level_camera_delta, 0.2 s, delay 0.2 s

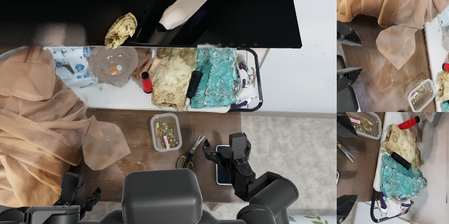R 179 1049 369, -16 59 79, 98 4 18, 108. L -278 1069 186, 16 82 55, 96 0 -27, 48. Camera 1223, -1 91 40, 100 1 0

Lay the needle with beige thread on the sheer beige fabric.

L497500495501499500501
